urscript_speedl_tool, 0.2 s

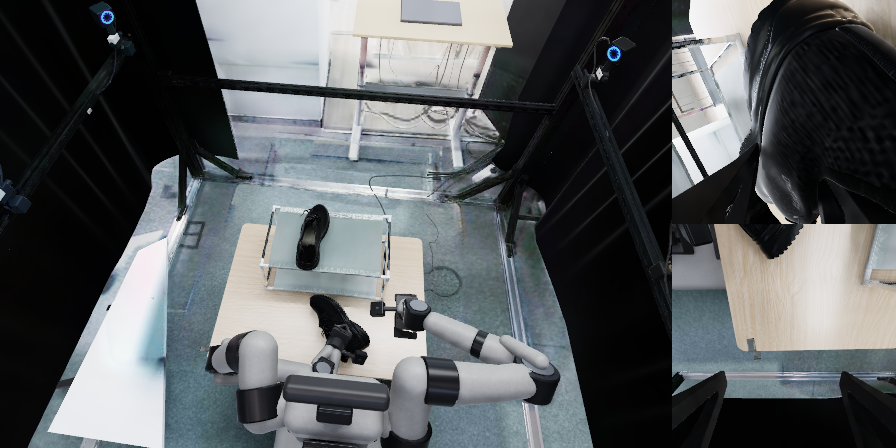R 232 1167 406, 1 100 2, 10 -2 99, 89. L 50 1332 427, 28 66 70, -36 75 -56, 42. Camera 1418, 2 83 55, 100 -2 0

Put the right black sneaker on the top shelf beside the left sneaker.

speedl(in_tool([0.000, 0.000, 0.000, 0.00, 0.00, 0.00]), a=5) # right
rq_move(2) # right
speedl(in_tool([0.009, -0.054, 0.028, 0.01, -0.20, -0.08]), a=5) # left
rq_move(196) # left
